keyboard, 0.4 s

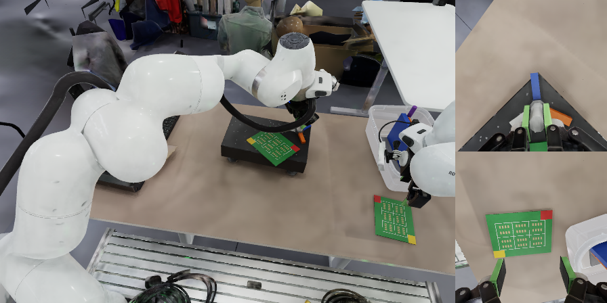R 493 676 434, 7 99 7, 29 -9 95, 75. L 245 659 694, 26 95 19, 59 0 -80, 19. Camera 798, 0 76 65, 100 0 0

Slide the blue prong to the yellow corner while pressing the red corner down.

R> d72 f35 s43 k5 j1 x1 L> d1 f2 s1 z31
